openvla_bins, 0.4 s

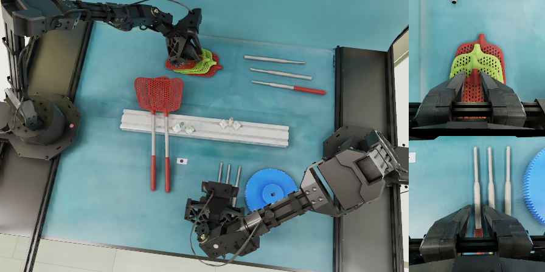R 33 179 869, 9 -31 95, 99 16 -4, 19. L -18 -259 985, 65 35 68, -18 93 -31, 20. Camera 897, 1 -29 -96

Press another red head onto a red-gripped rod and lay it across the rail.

128 127 128 128 128 129 75 128 128 128 128 128 128 82
